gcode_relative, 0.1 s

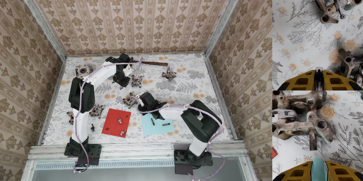R 286 -11 42, 48 42 -77, 67 -74 1, 14. L 406 111 101, 14 -9 -99, -54 -84 0, 6. Camera -152 -30 946, 52 6 -85, 7 -100 -3

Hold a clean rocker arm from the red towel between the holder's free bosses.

T1 G91 G1 X-4.8 Y-3.6 Z-4.3 A3.2 B-4.0 C-2.6 S13.1
T2 G91 G1 X-6.0 Y-10.7 Z-2.4 A0.1 B-0.1 C-1.5 S0.0
